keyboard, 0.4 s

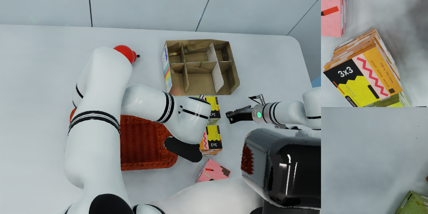R 349 836 356, -26 91 33, -86 -6 -50, 0. L 228 834 349, 23 89 40, -91 6 40, 0. Camera 928, 14 91 40, 99 -15 0

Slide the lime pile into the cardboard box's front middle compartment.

R> d3 w22 i14 q31 l15 L> a1 w23 i11 e31 j17
